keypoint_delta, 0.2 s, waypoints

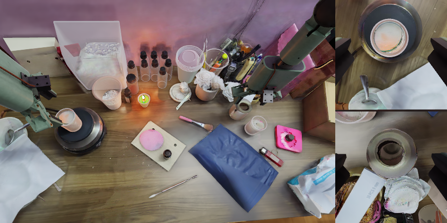R 294 530 286, 0 100 -1, -100 0 3, 73. L -256 429 197, 12 99 5, 39 0 -92, 69. Camera 626, 5 91 42, 100 -5 0

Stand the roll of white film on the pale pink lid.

R499506501504501498495501498 L500500500502500496498500504
